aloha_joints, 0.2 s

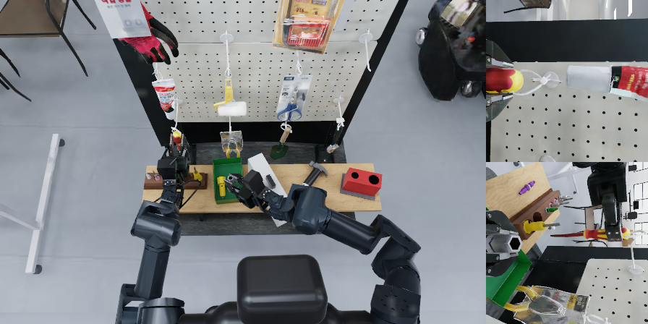R joints -39 -29 62 -113 -56 34 -21, 466 104 275, 60 70 -38, 76 -65 0, 20. L joints -1 23 -2 -123 27 31 16, 571 270 372, 100 -1 -2, -1 -100 1, 31. Camera 15 48 1322, 44 1 -90, -1 -100 -2
[-0.012, 0.402, -0.039, -2.147, 0.479, 0.548, 0.274, 0.29, -0.677, -0.509, 1.078, -1.978, -0.978, 0.593, -0.359, 0.19]

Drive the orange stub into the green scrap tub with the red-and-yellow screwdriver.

[-0.042, 0.436, 0.029, -2.302, 0.577, 0.711, 0.282, 0.00, -0.677, -0.509, 1.078, -1.978, -0.978, 0.593, -0.359, 0.00]
